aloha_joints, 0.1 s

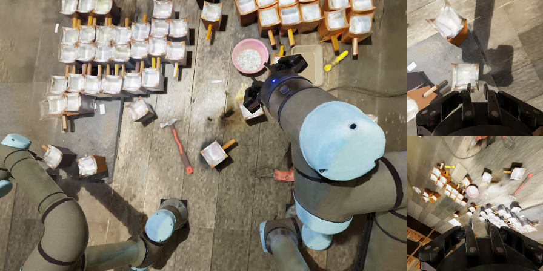R joints 101 -96 59 -89 -86 -31, 471 -59 660, 54 18 -82, -62 74 -25, 35. L joints 146 -68 82 -105 -91 -3, 252 908 197, 1 0 -100, -86 50 -1, 36. Camera 294 0 1180, 8 13 -99, 1 -99 -13
[2.544, -1.184, 1.425, -1.824, -1.587, -0.057, 0.41, 1.765, -1.672, 1.034, -1.554, -1.501, -0.548, 0.40]

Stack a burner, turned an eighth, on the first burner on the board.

[2.544, -1.184, 1.425, -1.824, -1.587, -0.057, 0.40, 1.654, -1.802, 1.068, -1.458, -1.552, -0.548, 0.40]
